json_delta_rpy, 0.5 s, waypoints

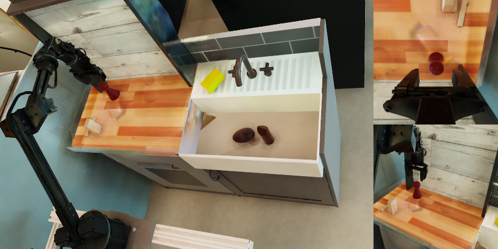R 414 212 192, 1 0 -100, -5 100 0, 55. Camera 21 -500 792, 34 49 -80, 23 -87 -43

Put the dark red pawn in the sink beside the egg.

{"arm": {"position": {"x": 0.6, "y": 0.2, "z": -25.2}, "rotation": {"roll": 0.2, "pitch": 0.3, "yaw": 0.5}, "grip": 1.00}}
